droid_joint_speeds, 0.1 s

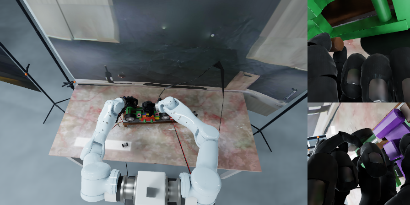R joints -22 -72 8 -60 -117 -23 -39, 560 56 169, 49 7 -87, 8 -100 -4, 11, tips -22 -130 201, -1 -151 183, -6 -127 125, 12 -123 117, 18 -112 91. L joints 53 -64 -64 -70 41 -6 -42, 587 145 154, -11 -70 -70, 96 10 -26, 13, tips -1 134 207, 11 145 193, 4 121 123, 13 120 110, 29 119 94. Camera -91 -23 1274, 54 3 -84, 5 -100 0

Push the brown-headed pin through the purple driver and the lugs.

[0.00, 0.00, 0.00, 0.00, 0.00, 0.00, 0.00, 1.00, 0.000, 0.000, 0.000, 0.000, 0.000, 0.000, 0.000, 0.000, 0.000, 0.000, 0.000, 0.000, 0.000, 0.000, 0.000, 0.04, 0.09, -0.05, -0.03, -0.05, -0.06, -0.01, 1.00, 0.000, 0.000, 0.000, 0.000, 0.000, 0.000, 0.000, 0.000, 0.000, 0.000, 0.000, 0.000, 0.000, 0.000, 0.000]
